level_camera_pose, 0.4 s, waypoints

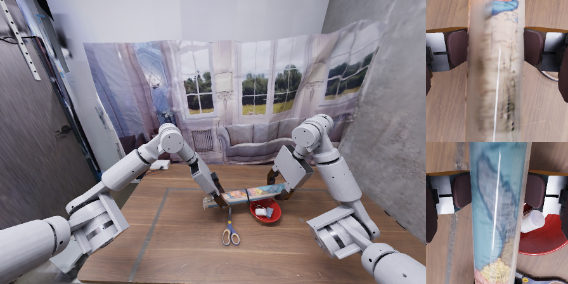R 332 595 572, -5 96 27, 19 28 -94, 51. L 58 596 516, 49 87 10, 20 0 -98, 50. Base. Camera 717, 0 46 89, 100 0 0
R583649393495596527519528406051 L514649379549587510520500402050 B500500500

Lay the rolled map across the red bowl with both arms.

R596651390496596527516528405050 L527651379549587508516500401049 B500500499
